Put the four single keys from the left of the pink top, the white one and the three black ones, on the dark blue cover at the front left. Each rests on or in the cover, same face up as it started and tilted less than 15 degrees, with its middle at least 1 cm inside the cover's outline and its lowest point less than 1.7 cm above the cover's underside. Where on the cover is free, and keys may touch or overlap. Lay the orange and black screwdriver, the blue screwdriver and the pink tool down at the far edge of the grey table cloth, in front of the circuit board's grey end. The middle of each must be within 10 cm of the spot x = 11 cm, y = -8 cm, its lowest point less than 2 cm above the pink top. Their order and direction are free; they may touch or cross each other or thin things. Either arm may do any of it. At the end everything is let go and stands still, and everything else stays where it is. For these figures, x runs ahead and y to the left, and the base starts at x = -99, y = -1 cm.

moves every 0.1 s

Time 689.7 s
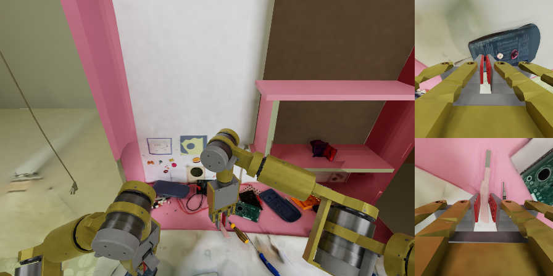C532 R514657357500600500591500542016e574585313 L454656321482598512445500417004e410613307 E500532

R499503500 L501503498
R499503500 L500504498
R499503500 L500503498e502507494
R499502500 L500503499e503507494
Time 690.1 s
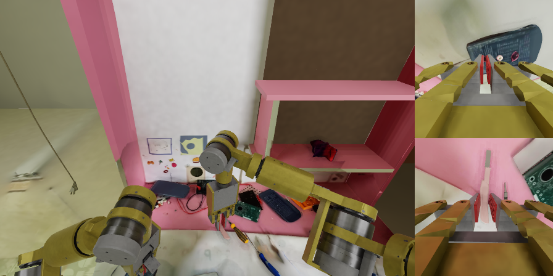C532 R513658357500600500591500542016e573585313 L454657321482598512445500416004e410615306 E500532

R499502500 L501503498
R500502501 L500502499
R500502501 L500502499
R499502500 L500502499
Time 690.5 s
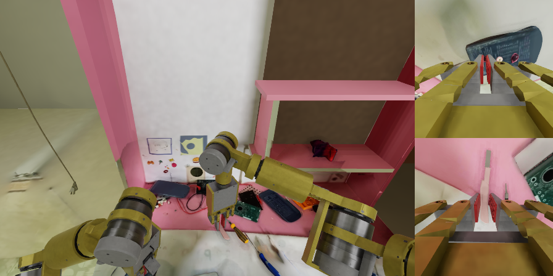C532 R513659357500600500591500542016e573585313 L454658321482598512445500416004e410616305 E500532

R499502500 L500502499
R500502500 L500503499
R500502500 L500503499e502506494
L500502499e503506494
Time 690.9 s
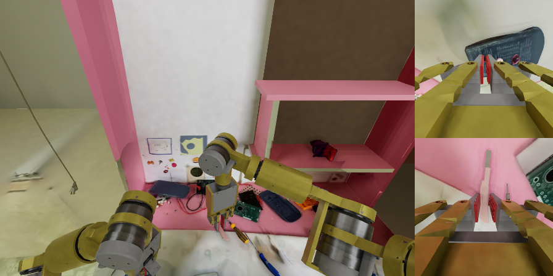C532 R513660357500600500591500542016e573585313 L455659320482598512445500417004e411617304 E500532

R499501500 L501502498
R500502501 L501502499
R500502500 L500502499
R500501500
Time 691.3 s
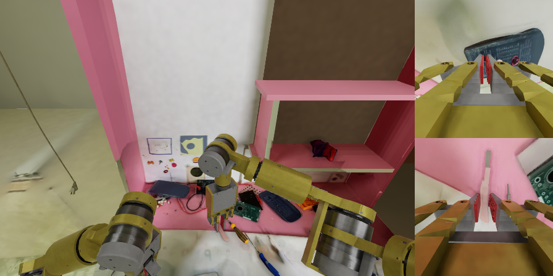C532 R513661357500600500591500542016e573586313 L455660320482598512445500416004e411618303 E500532

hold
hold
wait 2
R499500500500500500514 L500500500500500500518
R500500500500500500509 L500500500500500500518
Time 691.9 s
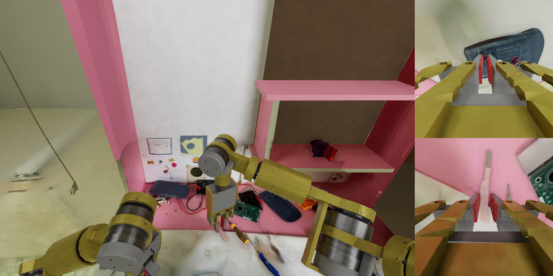C532 R513661357500600500591500542021e573586313 L455660320482598512445500416012e411618303 E500532

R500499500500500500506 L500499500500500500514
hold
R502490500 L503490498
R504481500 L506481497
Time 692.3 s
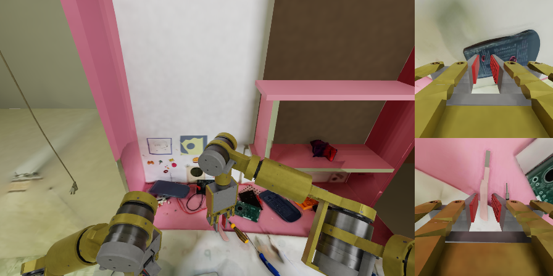C532 R513659357500600500590499543025e574585313 L455658319481598511445499416020e411617304 E500532

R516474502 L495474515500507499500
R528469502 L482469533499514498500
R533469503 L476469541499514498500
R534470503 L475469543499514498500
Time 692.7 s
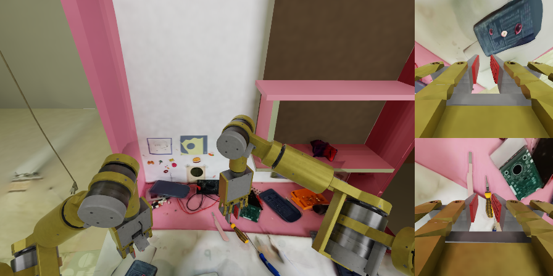C532 R525646357500600500590500543025e582583316 L449645332487598512429499430020e405607311 E500532

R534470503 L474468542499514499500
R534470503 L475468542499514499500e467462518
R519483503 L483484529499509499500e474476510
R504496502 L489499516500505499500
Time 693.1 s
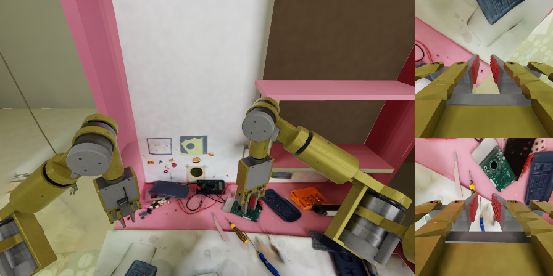C532 R536637358500600501591500542025e591581318 L441636347491599513417500444020e394596317 E500532

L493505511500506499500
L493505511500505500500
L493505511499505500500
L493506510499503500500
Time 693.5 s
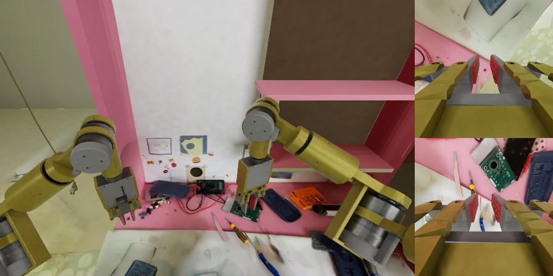C532 R536637358500600501591500542025e591581318 L439639351492599512413499451020e390596317 E500532

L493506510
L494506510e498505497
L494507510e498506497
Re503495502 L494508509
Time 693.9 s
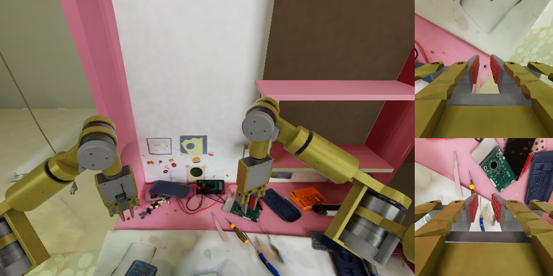C532 R535637358500600500591500542025e591581318 L436642356492599513413499451020e388596316 E500532

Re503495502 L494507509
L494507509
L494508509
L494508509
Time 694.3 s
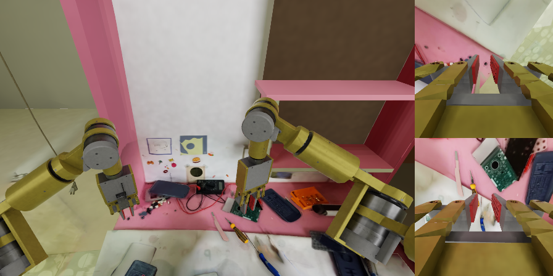C532 R535637358500600501591500543025e591580318 L434645360492599513413499451020e386597316 E500532

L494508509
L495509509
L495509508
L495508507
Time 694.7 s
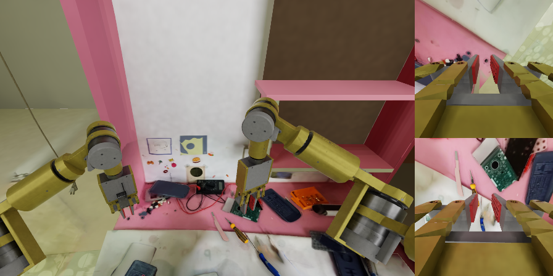C532 R535637358500600501590500543025e591580318 L432649364492599513413500451020e384597315 E500532

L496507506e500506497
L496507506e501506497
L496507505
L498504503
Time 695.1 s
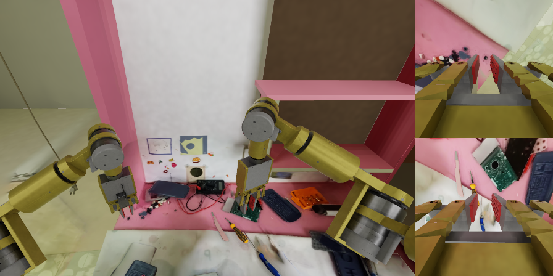C532 R535637358500600501590500543025e591580318 L430652366492599513413499451020e384599314 E500532

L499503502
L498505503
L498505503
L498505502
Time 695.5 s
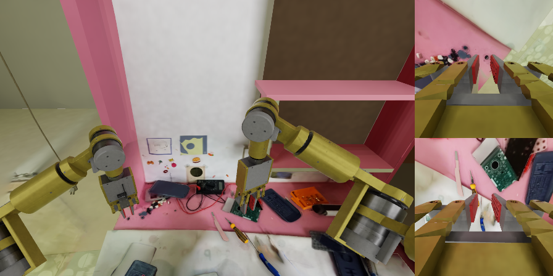C532 R535637358500600501590500543025e591580318 L430654367492599513413500451020e384599314 E500532

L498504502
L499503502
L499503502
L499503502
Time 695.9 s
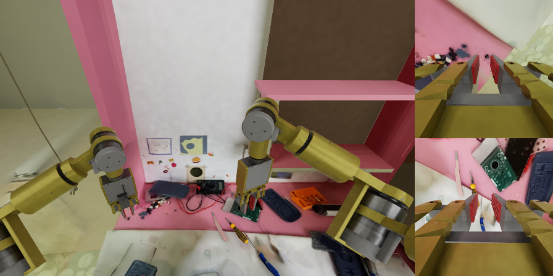C532 R535637358500600501590500543025e591580318 L429656368493599513413500451020e384600314 E500532

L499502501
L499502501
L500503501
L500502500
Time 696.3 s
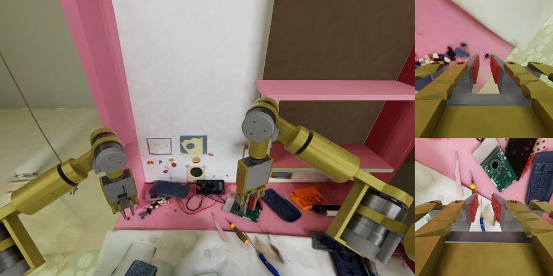C532 R535637358500600501590500543025e591580318 L429657369493599513413500451020e383600314 E500532

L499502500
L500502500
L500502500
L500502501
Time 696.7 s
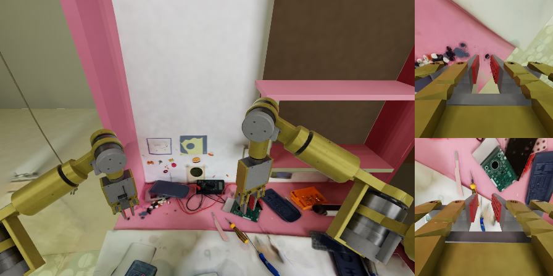C532 R535637358500600501590500543025e591580318 L429658369493599513413500451020e383600313 E500532

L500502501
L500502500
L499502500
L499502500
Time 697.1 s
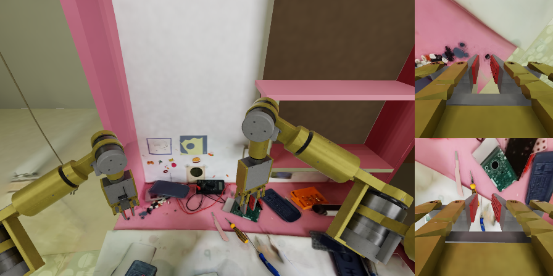C532 R535637358500600501590500543025e591580318 L429659369493599513413500451020e383601313 E500532

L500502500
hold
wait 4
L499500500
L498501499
